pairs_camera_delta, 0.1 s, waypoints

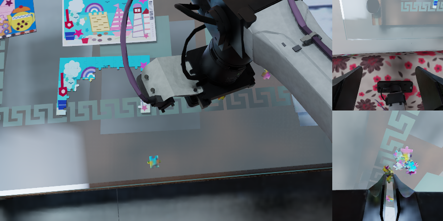R 84 -36 717, -22 38 90, -41 -87 26, 10. L -362 44 431, 0 -19 98, 100 -7 -2, 87. Camera 704, -3 -32 -95

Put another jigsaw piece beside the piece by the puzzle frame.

R: position x=+0 y=-4 z=-6 rotation rx=+0.4 ry=-0.3 rz=+0.3 grip=-7 | L: position x=+0 y=+0 z=+0
